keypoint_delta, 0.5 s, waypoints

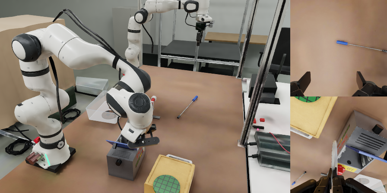R -14 617 776, 2 83 55, -99 9 -11, 7. L 427 406 1647, 2 100 0, -37 1 -93, 90. Camera 890, 0 47 88, 100 0 0

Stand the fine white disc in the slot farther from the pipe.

R471482574471529448492530429
